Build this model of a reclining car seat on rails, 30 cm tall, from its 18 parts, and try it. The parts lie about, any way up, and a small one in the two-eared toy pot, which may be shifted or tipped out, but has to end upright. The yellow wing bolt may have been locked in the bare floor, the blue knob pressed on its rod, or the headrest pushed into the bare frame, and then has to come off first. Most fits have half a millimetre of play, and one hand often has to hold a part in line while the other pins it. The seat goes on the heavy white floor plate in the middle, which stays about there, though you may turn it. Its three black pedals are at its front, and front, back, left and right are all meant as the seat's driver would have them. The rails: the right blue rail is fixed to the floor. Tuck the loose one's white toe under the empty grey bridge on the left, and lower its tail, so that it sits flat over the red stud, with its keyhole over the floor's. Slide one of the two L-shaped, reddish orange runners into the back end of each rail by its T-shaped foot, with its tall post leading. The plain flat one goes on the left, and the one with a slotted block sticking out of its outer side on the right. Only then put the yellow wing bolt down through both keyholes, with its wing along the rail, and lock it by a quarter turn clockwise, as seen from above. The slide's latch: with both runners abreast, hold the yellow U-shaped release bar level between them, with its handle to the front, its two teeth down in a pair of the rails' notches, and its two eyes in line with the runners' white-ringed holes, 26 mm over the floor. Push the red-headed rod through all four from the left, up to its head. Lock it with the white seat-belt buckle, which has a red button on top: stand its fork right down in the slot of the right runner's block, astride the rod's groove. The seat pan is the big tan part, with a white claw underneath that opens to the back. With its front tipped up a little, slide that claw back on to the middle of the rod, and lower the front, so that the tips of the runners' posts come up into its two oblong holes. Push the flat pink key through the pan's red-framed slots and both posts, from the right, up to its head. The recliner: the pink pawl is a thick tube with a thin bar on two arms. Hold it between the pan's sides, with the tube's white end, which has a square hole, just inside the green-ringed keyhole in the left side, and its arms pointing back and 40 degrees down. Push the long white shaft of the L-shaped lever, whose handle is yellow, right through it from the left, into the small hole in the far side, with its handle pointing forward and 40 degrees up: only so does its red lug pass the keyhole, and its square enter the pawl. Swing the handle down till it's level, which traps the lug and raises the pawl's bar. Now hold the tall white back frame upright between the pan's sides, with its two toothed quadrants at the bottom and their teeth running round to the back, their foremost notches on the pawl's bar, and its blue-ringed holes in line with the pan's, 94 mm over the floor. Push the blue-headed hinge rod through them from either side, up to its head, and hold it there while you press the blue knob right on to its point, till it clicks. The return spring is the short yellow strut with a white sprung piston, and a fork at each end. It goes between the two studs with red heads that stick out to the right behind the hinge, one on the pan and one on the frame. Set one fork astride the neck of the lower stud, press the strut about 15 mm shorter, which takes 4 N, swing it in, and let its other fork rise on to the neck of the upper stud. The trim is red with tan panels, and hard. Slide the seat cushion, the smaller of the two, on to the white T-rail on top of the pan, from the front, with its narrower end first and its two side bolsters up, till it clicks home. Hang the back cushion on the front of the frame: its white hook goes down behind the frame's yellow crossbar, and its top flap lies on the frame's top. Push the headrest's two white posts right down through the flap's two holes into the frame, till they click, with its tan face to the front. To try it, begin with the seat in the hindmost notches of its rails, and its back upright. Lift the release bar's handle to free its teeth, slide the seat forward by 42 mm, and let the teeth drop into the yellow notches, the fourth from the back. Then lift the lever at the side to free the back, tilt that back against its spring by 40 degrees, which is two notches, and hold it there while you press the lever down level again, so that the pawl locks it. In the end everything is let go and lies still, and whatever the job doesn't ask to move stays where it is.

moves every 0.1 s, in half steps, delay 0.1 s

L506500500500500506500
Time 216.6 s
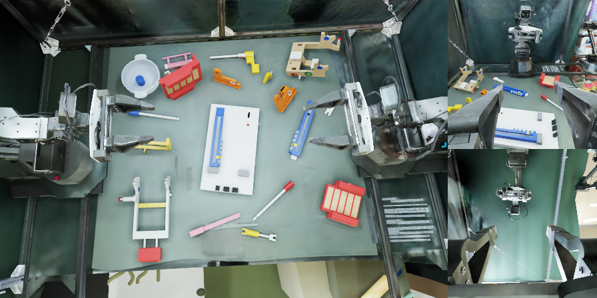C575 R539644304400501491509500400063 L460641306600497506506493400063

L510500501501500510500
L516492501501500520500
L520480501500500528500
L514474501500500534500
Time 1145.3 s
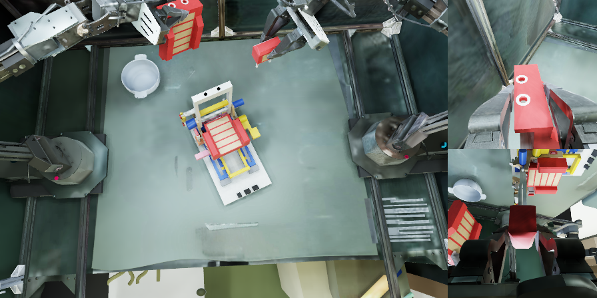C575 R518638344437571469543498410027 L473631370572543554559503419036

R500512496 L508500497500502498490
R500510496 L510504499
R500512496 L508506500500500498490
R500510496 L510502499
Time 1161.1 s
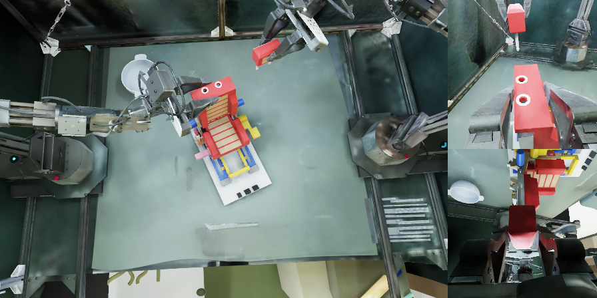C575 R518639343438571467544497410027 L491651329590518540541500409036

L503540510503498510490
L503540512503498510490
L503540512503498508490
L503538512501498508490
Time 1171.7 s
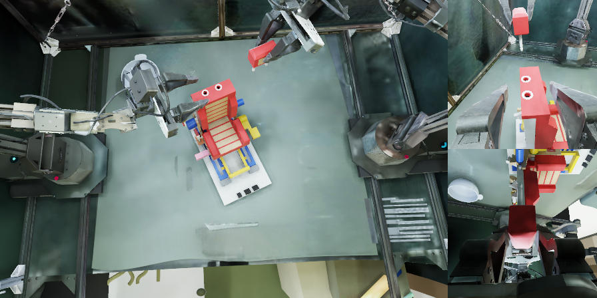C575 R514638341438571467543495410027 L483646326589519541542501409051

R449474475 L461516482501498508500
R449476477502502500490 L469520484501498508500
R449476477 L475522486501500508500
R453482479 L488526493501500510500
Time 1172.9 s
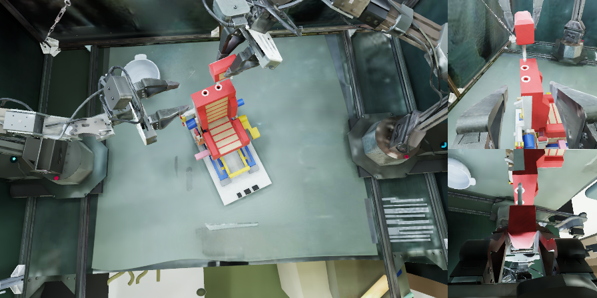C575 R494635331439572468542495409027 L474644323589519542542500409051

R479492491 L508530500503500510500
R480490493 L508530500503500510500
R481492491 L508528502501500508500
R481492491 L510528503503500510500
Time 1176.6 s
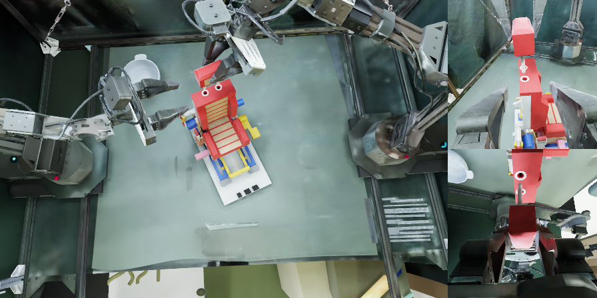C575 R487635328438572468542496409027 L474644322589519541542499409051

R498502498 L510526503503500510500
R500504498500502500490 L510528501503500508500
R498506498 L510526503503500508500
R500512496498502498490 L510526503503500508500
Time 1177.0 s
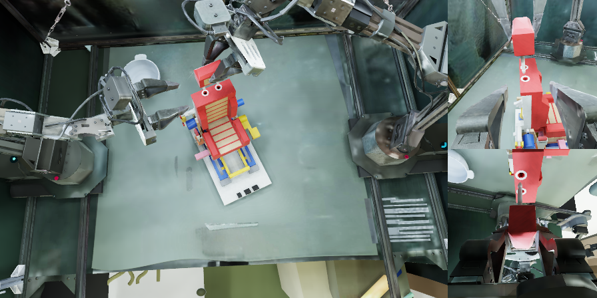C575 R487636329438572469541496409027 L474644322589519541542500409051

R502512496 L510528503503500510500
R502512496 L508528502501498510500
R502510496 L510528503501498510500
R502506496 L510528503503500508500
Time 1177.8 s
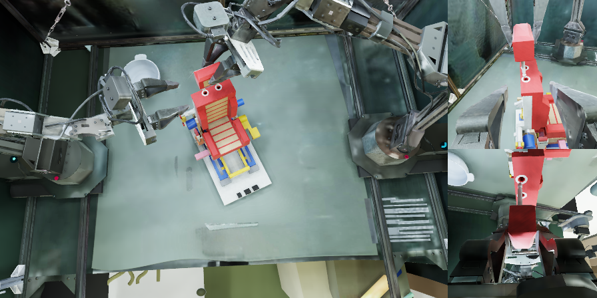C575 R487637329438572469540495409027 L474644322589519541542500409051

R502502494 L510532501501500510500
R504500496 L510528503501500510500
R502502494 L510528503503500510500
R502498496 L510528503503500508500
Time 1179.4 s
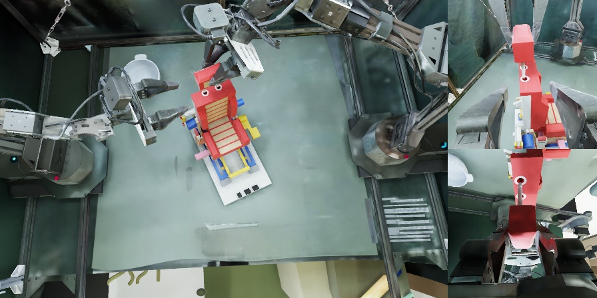C575 R487638328439572469541495409027 L474644322589519541542499409051

R502496498 L508528504503498508500
L510526505503498508500
R502496498 L510528503503500510500
L510528503503500510500
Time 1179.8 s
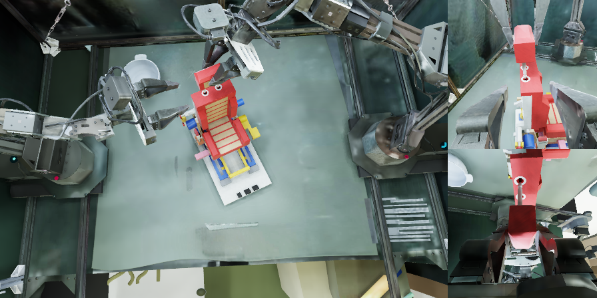C575 R487638328439572468541494409027 L474644322589519541542500409051

L510528501503500510500
L510528503503500510500
L510528503503500508500
L510528503503500508500
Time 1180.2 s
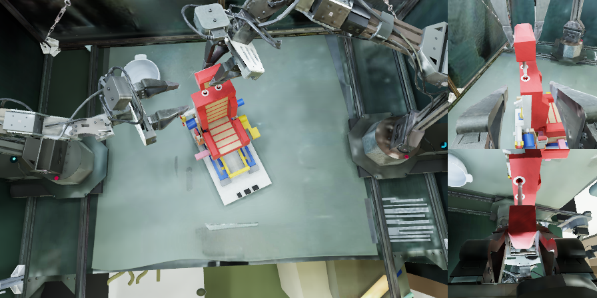C575 R487638328439572468541495409027 L474644322589519541542500409051

L510528505503498510500
L508530502501498510500
L510528503501500510500
L510528503503500510500
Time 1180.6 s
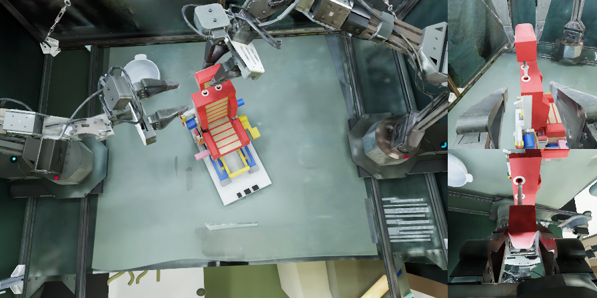C575 R487638328439572468541495409027 L474644322589519541542499409051

L510526503503500508500
L510526505503498508500
L510526503503500508500
L510528505503500510500
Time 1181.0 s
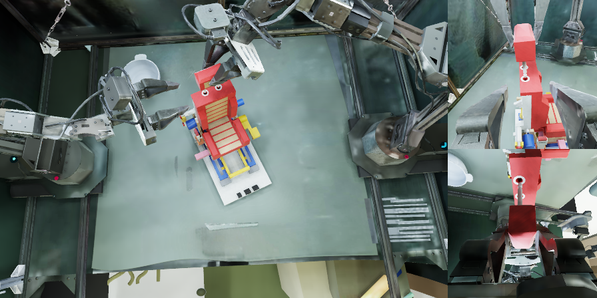C575 R487638328439572468541495409027 L474644322589519541542500409051

L510528503503500510500
L508528504501498510500
L508526504503498508500
L510526505503498508500
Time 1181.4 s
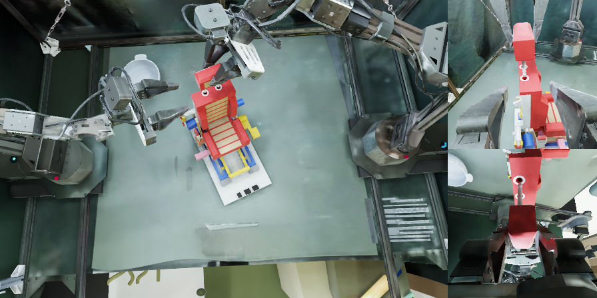C575 R487638328439572468541495409027 L474644322589519541542500409051

L510528505503498508500
L510528503501500510500
L510528503501500510500
L510528503501500510500
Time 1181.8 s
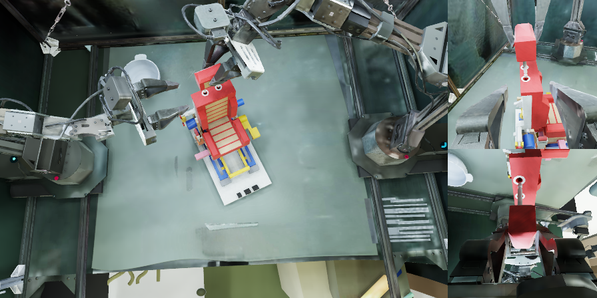C575 R487638328439572468541495409027 L474644322589519541542499409051

L510526505503500508500
L510526503503500508500
L510526505503498508500
L508528504503498508500
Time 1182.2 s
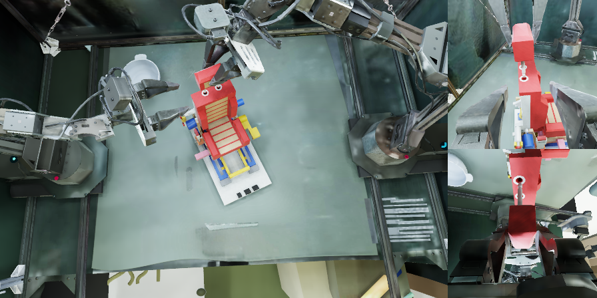C575 R487638328439572468541495409027 L475644322589519541541500409051

L508528504503498508500
L508528502501500510500
L510528503501500510500
L510530503501500510500
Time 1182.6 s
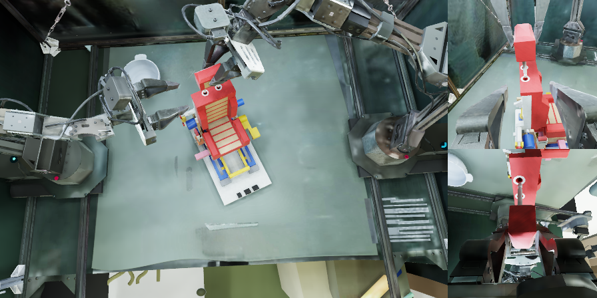C575 R487638328439572468541495409027 L474644322589519541541499409051

L508526504503498508500
L510526505503498508500
L510528507503498510500
L510528503503500510500
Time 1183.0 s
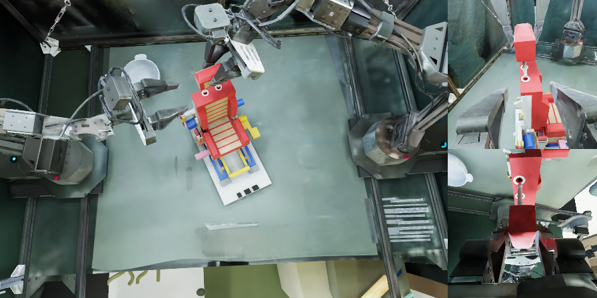C575 R487638328439572468541495409027 L474644322589519541542500409051

L510528503501500510500
L510526503503500508500
L510526505503498508500
L510526505503498508500
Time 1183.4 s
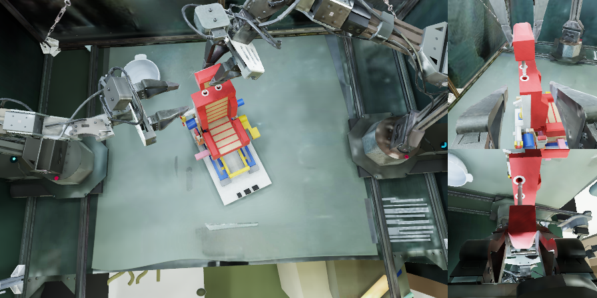C575 R487638328439572468541495409027 L474644322589519541542500409051

L510528503501500510500
L510530503501500510500
L510528503501500508500
L510526505503498508500
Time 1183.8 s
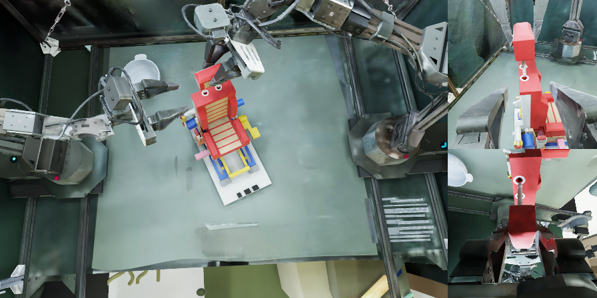C575 R487638328439572468541495409027 L474644322589519541541500409051

L508526504503498508500
L510528505503498510500
L510528503503500510500
L510528503501500510500
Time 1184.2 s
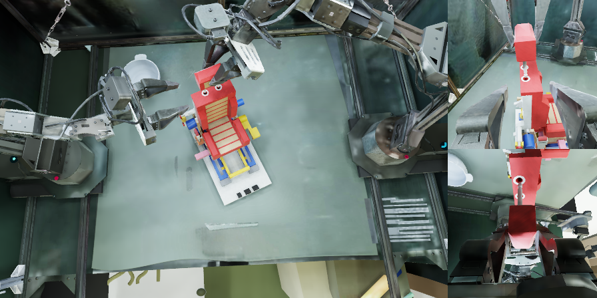C575 R487638328439572468541495409027 L474644322589519541542500409051

L510528503503500510500
L510526505503498508500
L510526505503500508500
L510526503503500508500
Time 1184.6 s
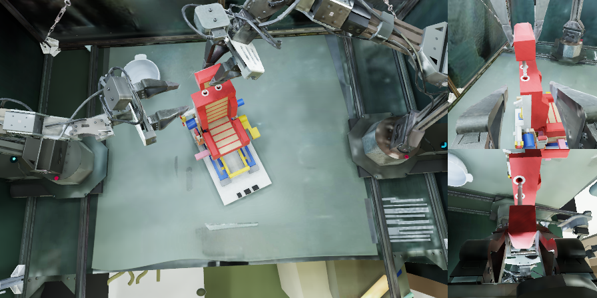C575 R487638328439572468541495409027 L474644322589519541542500409051

L510528503501498510500
L508528504501498510500
L510526503503500508500
L510526503503500508500
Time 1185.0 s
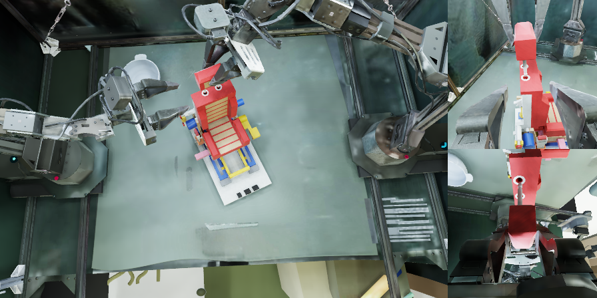C575 R487638328438572468541495409027 L474644322589519541542500409051

L510528503503500508500
L510528503501500510500
L510528503501500510500
L510528505503498510500
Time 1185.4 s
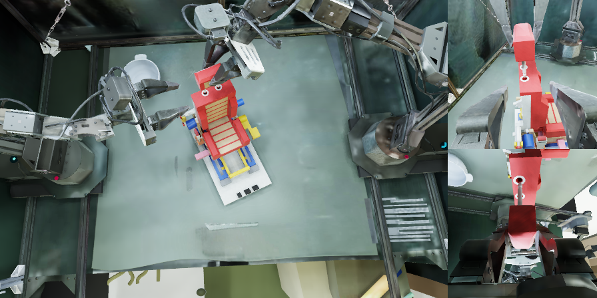C575 R487638328438572468541495409027 L474644322589519540541499409051

L510526505503498508500
L510526507503498508500
L510526505503500508500
L510528505503500510500
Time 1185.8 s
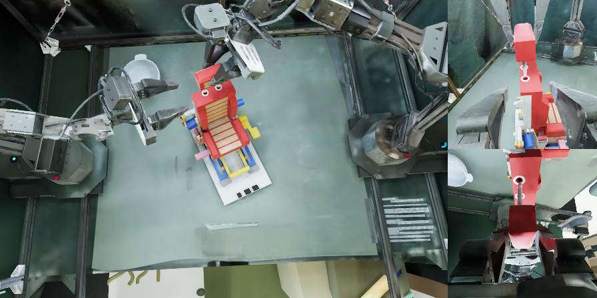C575 R487638328438572468541495409027 L474644322589519541542500409051

L510528505501498510500
L510528503501498510500
L510528505503498508500
L510526505503500508500
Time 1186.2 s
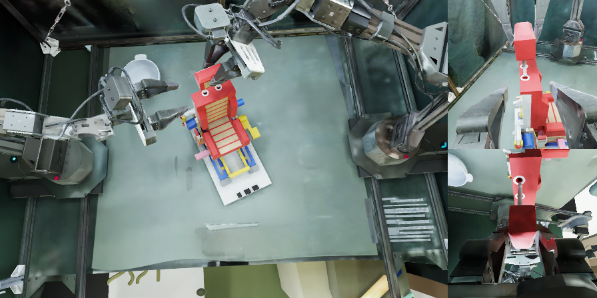C575 R487638328438572468541495409027 L474644322589519541542500409051

L510524503503500508500
L510530503503500510500
L510530505503498510500
L510528505501498510500
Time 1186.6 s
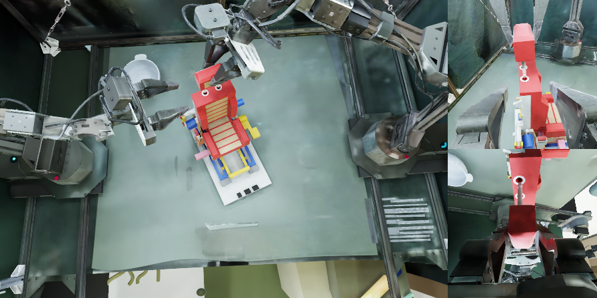C575 R487638328438572468541495409027 L474644322589519541542500409051

L510530503501498510500
L510528503503500510500
L510526503503500508500
L510526503503500508500
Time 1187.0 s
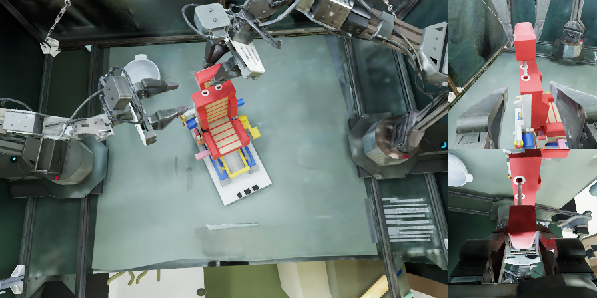C575 R487638328438572468541495409027 L474644322589519541542500409051

L510526505503498508500
L510528503503500510500
L510528503503500510500
L510528503503500510500
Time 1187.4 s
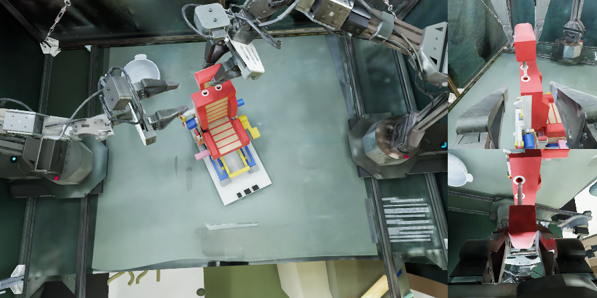C575 R487638328438572468541495409027 L474644322589519541542500409051

L510526505503498508500
L510528505503498508500
L510528505503498510500
L510530503501500510500
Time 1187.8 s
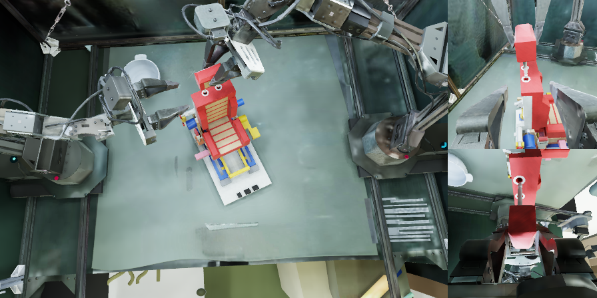C575 R487638328438572468541495409027 L474644323589519542542500409051

L510530501501500510500
L510528501503500510500
L510526505503500508500
L510526503503500508500
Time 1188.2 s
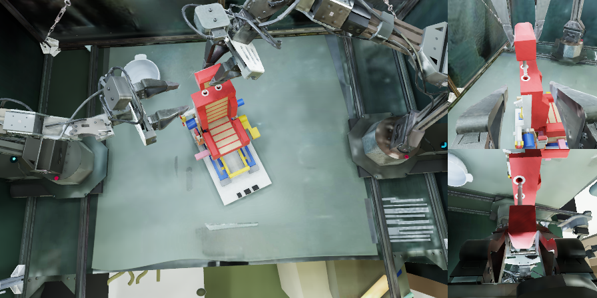C575 R487638328438572468541495409027 L474644322589519541542500409051

L510528503503500510500
L508528504501498510500
L508528502501498510500
L510528505503498508500
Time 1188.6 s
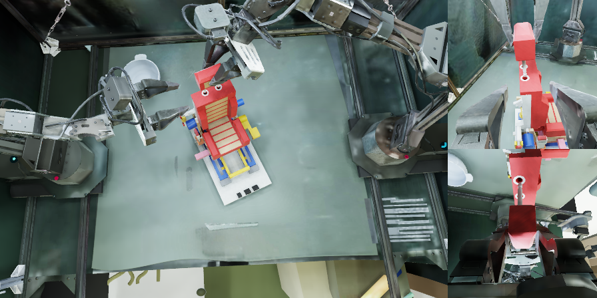C575 R487638328438572468541495409027 L474645322589520541542499409051

L510524503503500508500
L510524503503500508500
L510526501503500508500
L510528503503500508500
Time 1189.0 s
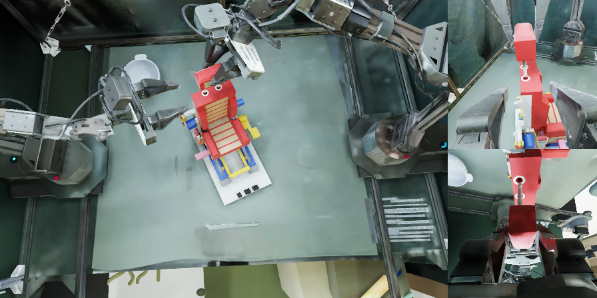C575 R487638328438572468541495409027 L474644322589519541542500409051

L510526503503500508500
L508530502501500510500
L508528504501498510500
L510530505501498510500
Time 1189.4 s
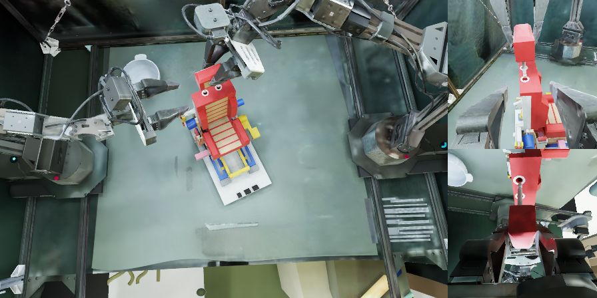C575 R487638328438572468541495409027 L474644322589519541542499409051

L510526505503498510500
L510526505503500508500
L510526503503500508500
L510526503503500508500
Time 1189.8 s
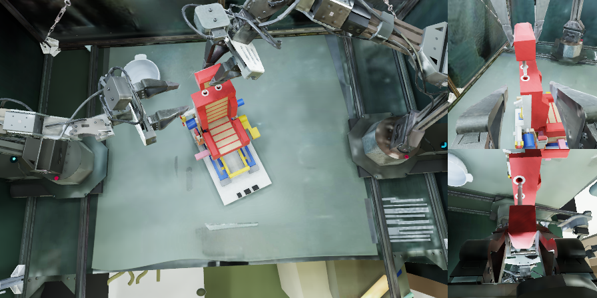C575 R487638328438572468541495409027 L474644322589519541542500409051

L510526505501498508500
L510528505501498510500
R500506500 L510528505501498510500
R500508502 L510528503503500508500
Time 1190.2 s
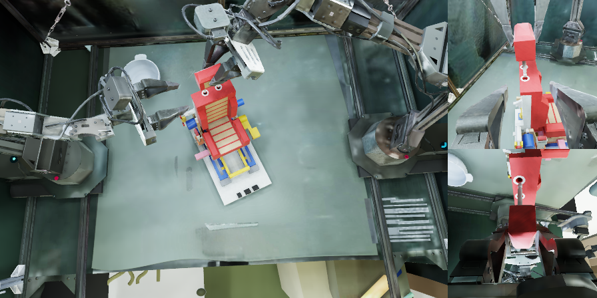C575 R487638328438572468541495409027 L474644322589519541542499409051

R500510500 L510526503503500508500
R500512500 L510526503503500510500
R502512500 L508528504503498510500
R502510498 L510528503503500510500
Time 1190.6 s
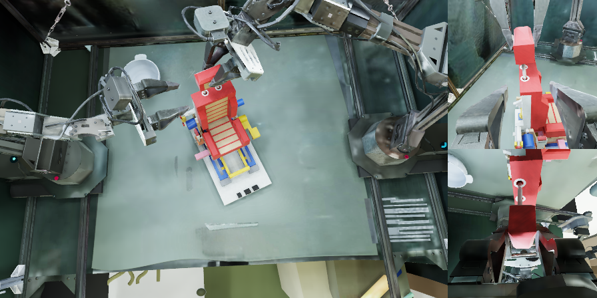C575 R487640328439572468540494409027 L474644322589519541542500409051

R500510498 L510526505503500508500
R502506498 L510526503503500508500
R500506500 L510526505503498508500
L508526504501498508500
